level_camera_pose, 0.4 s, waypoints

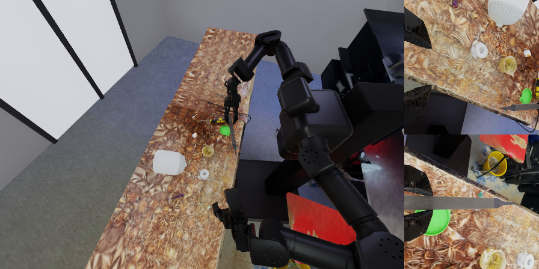R 185 924 668, 4 84 -54, -100 0 -6, 25. L 102 851 172, -11 82 56, 98 0 19, 63. Camera 984, 0 85 53, 100 0 0
R546731417504584446400500494025 L526713293489582556598500519063

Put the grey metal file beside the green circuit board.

R551731399481584449406499534000 L526713293490582556598500519064
